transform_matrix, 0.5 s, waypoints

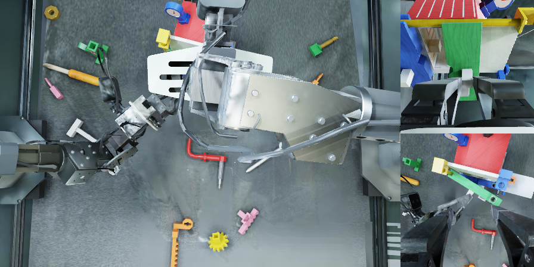R 138 3 282, 41 16 -90, 3 -99 -17, 49. L 145 28 155, 68 -73 1, -1 0 100, 13. Camera 2 -2 719, 8 1 -100, -1 -100 -1
right matrix: 0.913 0.026 0.406 0.138 -0.045 -0.986 0.164 0.003 0.405 -0.168 -0.899 0.282; gripper: 0.049
left matrix: 0.735 -0.013 0.678 0.145 0.678 0.000 -0.735 0.028 0.009 1.000 0.008 0.155; gripper: 0.013

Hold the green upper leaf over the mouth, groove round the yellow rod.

right matrix: 0.914 0.026 0.406 0.138 -0.044 -0.986 0.163 0.003 0.404 -0.166 -0.899 0.282; gripper: 0.050
left matrix: 0.730 -0.012 0.683 0.147 0.683 -0.001 -0.730 0.031 0.010 1.000 0.008 0.154; gripper: 0.000
